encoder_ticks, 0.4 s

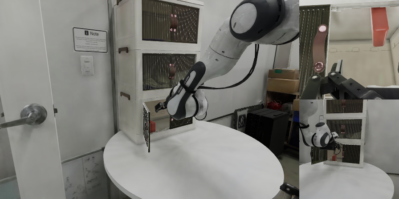R joints -8 49 2 -101 -1 201 -1, 817 -88 191, 78 -9 -62, 11 99 0, 87. Camera 46 500 486, 82 -53 -23, -54 -84 0
1959,2600,2065,903,2034,4338,2041,87

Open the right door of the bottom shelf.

1965,2675,2058,1052,2038,4264,2045,87
